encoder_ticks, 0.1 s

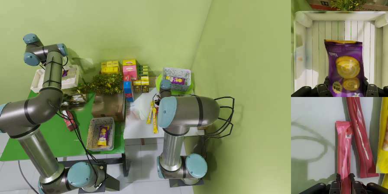R joints 87 -73 124 -145 -90 -4, 496 -200 21, 6 0 -100, -1 100 0, 18. L joints 102 -58 59 -91 -90 -84, 676 579 272, 0 1 -100, -100 -9 0, 57. Camera -135 -48 1098, 56 -1 -83, -6 -100 -2
3034,1220,3454,403,1027,2006,18,3206,1388,2718,1013,1026,1096,57

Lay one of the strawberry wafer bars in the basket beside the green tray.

3024,1190,3491,395,1028,1996,18,3206,1388,2731,1000,1026,1096,57
